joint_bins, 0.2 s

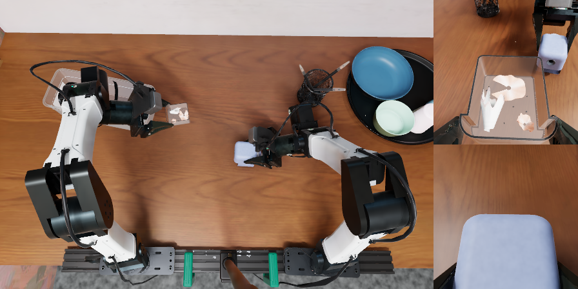R joints 12 106 51 -20 -54 -68, 301 -56 58, 1 82 -57, 100 -4 -4, 57. L joints 11 104 79 -64 62 89, 355 169 193, 18 -86 -48, -98 -19 -3, 56. Camera 32 43 895, 33 0 -94, 1 -100 1

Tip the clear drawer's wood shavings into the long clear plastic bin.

128 127 127 129 128 129 43 156 141 137 133 138 130 40
